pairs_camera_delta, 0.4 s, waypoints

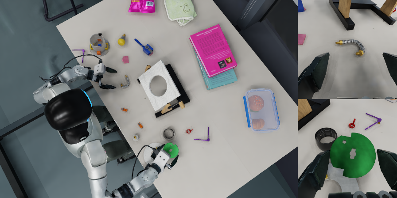R 96 236 1139, 59 -53 61, 77 59 -23, 70. L -170 -97 1250, 92 16 34, 0 90 -43, 83. Camera 1229, 0 -24 -97

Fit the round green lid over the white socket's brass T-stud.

R: position x=-43 y=-13 z=-8 rotation rx=-5.8 ry=-3.5 rz=-26.5 grip=-12 | L: position x=+0 y=+0 z=+0
